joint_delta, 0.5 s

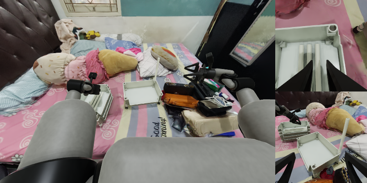R joints 4 45 23 -115 39 20 -74, 533 -226 328, 37 91 -15, 93 -38 -1, 89. L joints 6 35 18 -123 26 71 -14, 540 356 159, 64 -4 -77, -9 -100 -2, 24. Torso joints 371. Base. Camera 65 61 644, 69 0 -72, 1 -100 0

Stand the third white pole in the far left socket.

L427586496609515570431499 B500500500
